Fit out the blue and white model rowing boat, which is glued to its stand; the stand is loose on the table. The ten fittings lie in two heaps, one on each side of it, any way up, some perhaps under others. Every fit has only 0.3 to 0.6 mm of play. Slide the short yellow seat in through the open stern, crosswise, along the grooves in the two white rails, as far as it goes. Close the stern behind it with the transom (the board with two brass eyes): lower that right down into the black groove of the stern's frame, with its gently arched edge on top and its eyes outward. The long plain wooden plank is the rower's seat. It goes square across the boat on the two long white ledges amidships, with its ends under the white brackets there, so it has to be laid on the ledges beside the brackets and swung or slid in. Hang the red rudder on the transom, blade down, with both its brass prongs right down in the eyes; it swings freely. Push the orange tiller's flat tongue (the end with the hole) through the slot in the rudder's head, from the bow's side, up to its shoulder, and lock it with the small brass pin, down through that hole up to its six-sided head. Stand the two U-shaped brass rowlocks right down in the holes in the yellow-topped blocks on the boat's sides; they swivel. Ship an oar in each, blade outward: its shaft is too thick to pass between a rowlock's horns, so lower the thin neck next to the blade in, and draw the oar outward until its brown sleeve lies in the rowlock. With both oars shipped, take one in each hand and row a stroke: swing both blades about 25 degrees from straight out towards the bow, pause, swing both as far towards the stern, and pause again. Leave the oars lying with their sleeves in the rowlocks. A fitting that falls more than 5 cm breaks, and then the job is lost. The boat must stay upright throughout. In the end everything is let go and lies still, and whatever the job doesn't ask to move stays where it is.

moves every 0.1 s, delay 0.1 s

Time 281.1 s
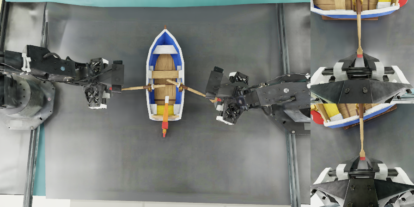C580 R542694290468594512531498595019 L456694298533594499499500400019

hold
hold
hold
hold
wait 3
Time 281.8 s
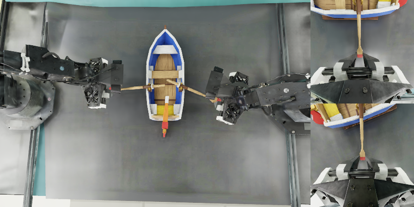C580 R542694290468594512531498595019 L455694299533594499499500400019

R502500503500497500490 L501500501500502500490
R502500505499494500490 L501500504500504500490
R503500512499490500490 L501501507500506500490
R506501515499487500490 L502501509500508500490
R506502517498484500490 L502501511499509501490
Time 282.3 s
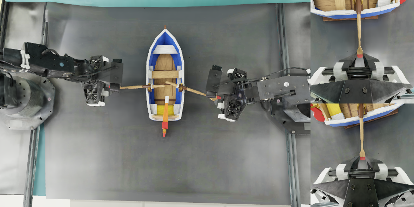C580 R542693292467594508521499598019 L455694301533594498493500400019

R505502517498484500490 L504501511499510501490
R505502517498484499490 L505501511499510500490
R504502517498485499490 L505501510499509500490
R502502516498485499490 L506501510499509500490
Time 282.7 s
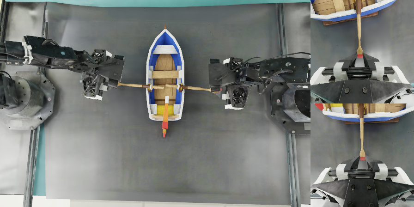C580 R543693299466594500498500600019 L455694305532594493480500402019

R499501516498484499490 L506501510499510500490
R497501516498484499490 L507501510499510500490
R497501515498485499490 L506501509499509500490
R498501509498489499490 L506501506499506501490
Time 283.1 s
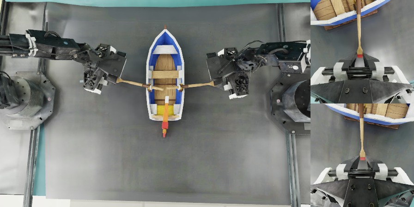C580 R543694305467594492477501597019 L456694309532594489467500405019

R498501507498491499490 L505501505499505501490
R498501506498492499490 L505500504499505501490
R498501506499492499490 L505500504499505500490
R498501505499492499490 L505501504499504500490
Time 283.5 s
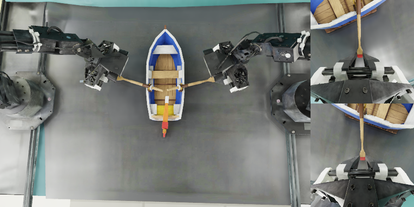C580 R542694309469594487466502594019 L457694311530594486461499408019

R499500503499495499490 L504501502499503500490
R499500503499494499490 L504500502499503500490
R498501504499493499490 L504501503499504500490
R498501503499494499490 L504500503499503500490
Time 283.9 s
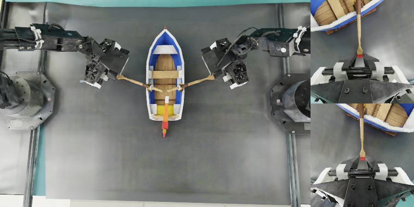C580 R541694311470594485459502591019 L458694312530594485457499410019

R500501500498497500490 L504501501
R501501498 L503500500
R500500497 L503501499
R501500497 L503500499
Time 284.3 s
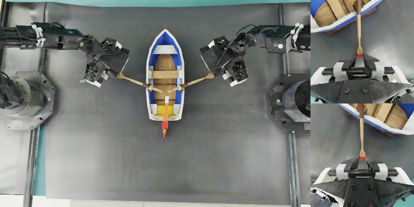C580 R541694312471594483456502590019 L458694312530594484455499411019

R501500497 L503500499
R500500498 L502500499
L502500500
hold
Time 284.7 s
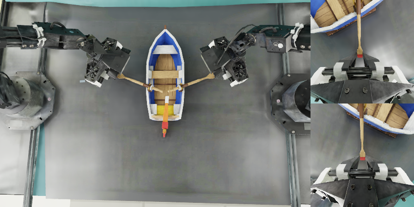C580 R541694312471594483456503590019 L458694312530594483455498411019

hold
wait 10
R501500497501503500490 L499500497500497500490
R502500494501506500490 L498500494501495500490
R504500489502511500490 L495500489501490500490
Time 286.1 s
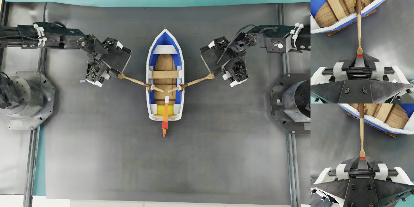C580 R541694311471594483457503590019 L459695312530594484457498410019

R507500487502514500490 L492500485501487500490
R508501485502516501490 L493499483501485500490
R508502485502517501490 L493500483501484500490
R507502484502517500490 L493500482501484500490
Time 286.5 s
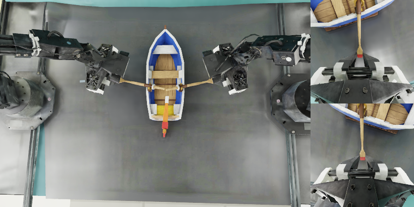C580 R542693306468594490472501596019 L458694307531594490473499404019

R506501484502518500490 L493500483502484500490
R505501483501517500490 L495500483502485500490
R504501483501516500490 L496500483502485500490
R502501484501516500490 L497500483502486500490
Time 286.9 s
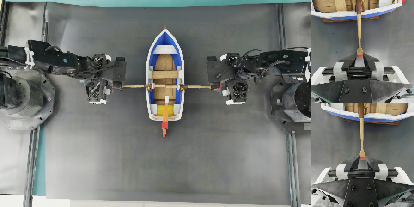C580 R543693300468595498494500600019 L456694301532595497494499400019

R501501485502516501490 L498499483502486499490
R500501485502516501490 L499500484502486499490
R499501485501515501490 L500499484501486500490
R498500486501515500490 L501500484502487500490
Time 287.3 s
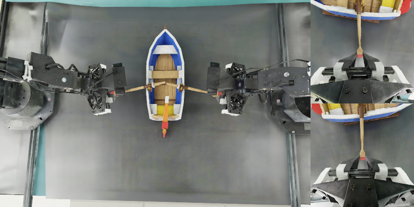C580 R543693294469595506515498599019 L456694294532595505515500401019

R497500488501514500490 L502500487502487500490
R496500492501510500490 L503499491502491500490
R495499494501509501490 L504499494501493500490
R495500494501508501490 L504499494501494500490
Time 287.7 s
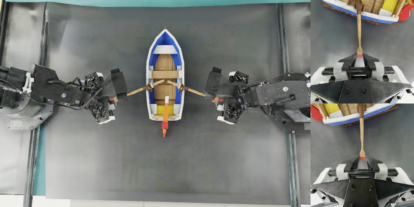C580 R543694289471595512529497596019 L457694289530595511530501405019

R494499494501508501490 L504500494501493500490
R494499495500508501490 L504499494501493500490
R494499495500508501490 L504499494501493500490
R493499494500508502490 L504499494501493500490
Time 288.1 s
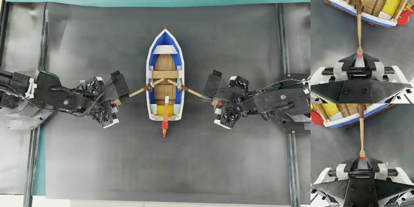C580 R542694287473595515538496593019 L458694287529595514539501408019

R494498497500506502490 L502500497501496500490
R495499500500503501490
R496499502
R496499502 L501499502
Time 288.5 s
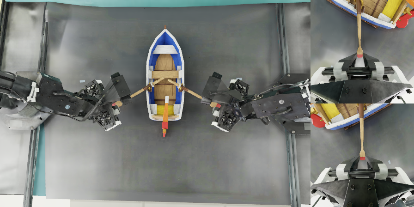C580 R541694285473595517542496591019 L459694285528595515543501410019

R497499502 L501499502
R497499502
R497499502
R498499502
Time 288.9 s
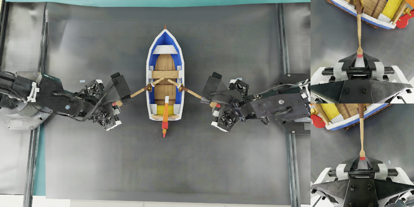C580 R541693285473595517542496591019 L459694286529595516543502410019

R498499502
hold
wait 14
R500502501500499502490 L500502501500501499490
R499503502500498503490 L501503502500501497490
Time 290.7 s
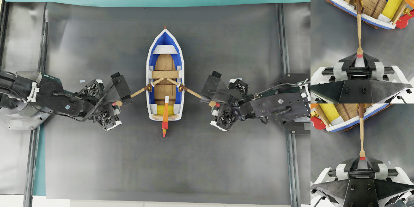C580 R540693286472595517543497590019 L459694286529594516543502410019

R500507504501497505490 L501507504501503494490
R501509505501496506490 L499510506502504493490
R502509504501496505490 L498509505502504495490
R502508504501497505490 L498508505502503496490
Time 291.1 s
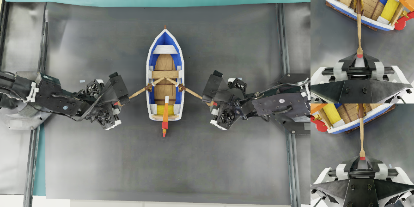C580 R539695287465592516541499591019 L460696286536592516541499409019

R503509504502497505490 L498509505503504496490
R503510504502496504490 L498510505503504496490
R503510503502496503490 L497510505503504496490
R503510504502497502490 L498509504503504497490
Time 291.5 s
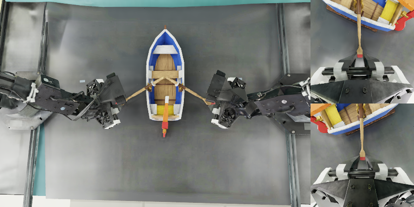C580 R538696288458589516538501592019 L461697287543589516539498408019

R505508502502497501490 L497507503502503499490
R506507502 L495505503
R507506501 L495504502
R506505501 L495504502
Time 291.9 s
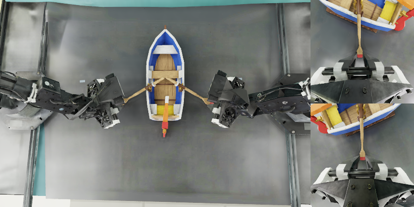C580 R537697289454587517537501593019 L462698288546587517537498407019

R506506500 L496504502
R506505500 L497503502
R505504500 L497502501
R503503500 L498501501
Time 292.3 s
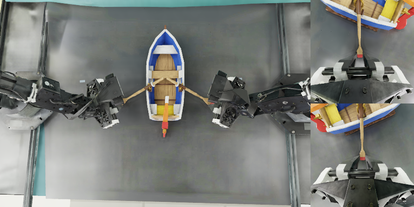C580 R538698289455588517536501593019 L461699288545588517536499407019

R502502500
hold
hold
R501501500500500499517 L500500500500500500518
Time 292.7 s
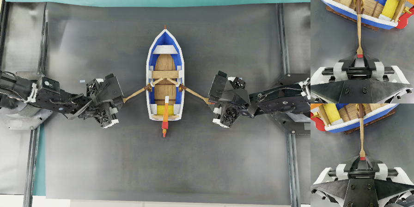C580 R538698289455588517536500593019 L460699288545588517536499407019

R500500500500500500517 L500500500500500500518
R500500500499501500515 L499500501500500500515
L500500500
hold
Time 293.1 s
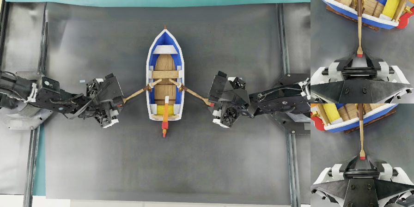C580 R539698289456588517536500593035 L460700289545588517536499407035

L501499499
hold
R501495500 L500495499
R502492499 L499492499
R504484499 L496484497
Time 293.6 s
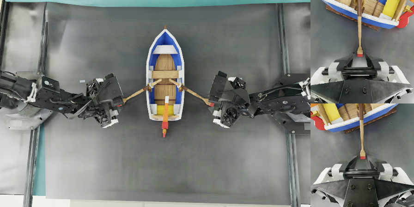C580 R539698289456588516536500593035 L460699289545588517536499407036

R506479498 L494478497
R507471496 L492471495
R508466495 L490467492
R506465494 L491466491
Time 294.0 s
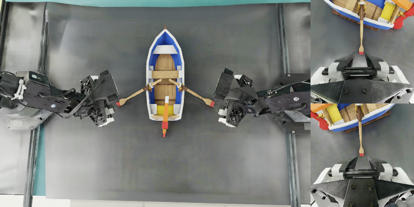C580 R542691289457589517536499593035 L457692289544588518536500407036

R505467494 L494467491
R501478495 L498478493
R497487496 L502488494
R495493497 L504494495
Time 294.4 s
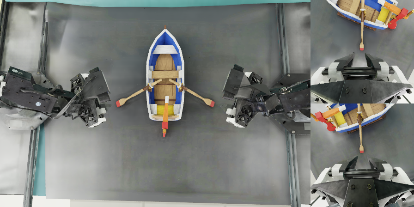C580 R545683288457589517537500593035 L454684288544588518537500407036

R495494497 L505495495
R495494497 L505495496
R495495497 L505495496
R496496498 L504496497
